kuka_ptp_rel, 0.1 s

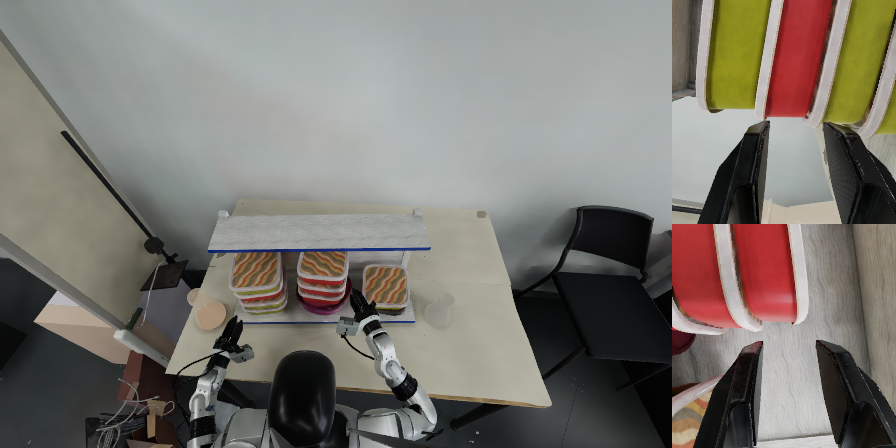R joints -25 -42 14 -41 -39 27 34, 339 -92 219, 90 43 -4, 12 -17 98, 30. L joints 15 36 27 -14 35 -28 1, 287 259 138, 98 -21 3, -1 -17 -99, 30. Camera -78 -62 1016, 65 3 -76, 2 -100 -1

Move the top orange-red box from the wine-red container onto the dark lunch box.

R: PTP_REL {A1 -1.27, A2 -0.26, A3 0.47, A4 0.20, A5 -0.09, A6 -0.01, A7 1.00}
R: GRIP(29.2)
L: PTP_REL {A1 -0.15, A2 0.38, A3 -0.05, A4 -0.04, A5 0.79, A6 -0.20, A7 0.25}
L: GRIP(29.7)
